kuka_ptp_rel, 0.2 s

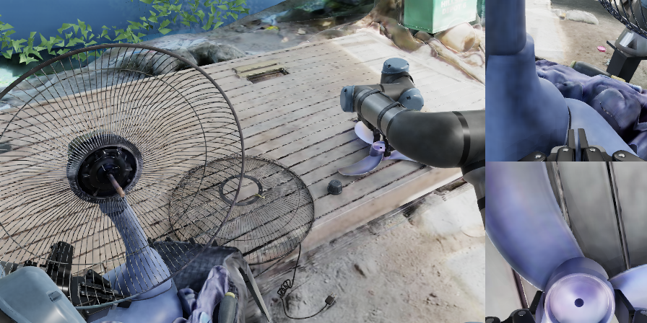R joints -118 -153 -49 -71 87 -103, 666 -862 39, -7 -2 -100, 96 -26 -6, 68. L joints -80 -116 -102 -99 44 132, 476 98 208, -38 -80 -47, -93 31 21, 7. Camera -86 167 1065, 62 -39 -67, -53 -84 0

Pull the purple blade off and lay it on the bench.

R: PTP_REL {A1 0.00, A2 -0.01, A3 0.00, A4 -0.06, A5 0.00, A6 0.00}
R: GRIP(87.6)
L: GRIP(6.3)
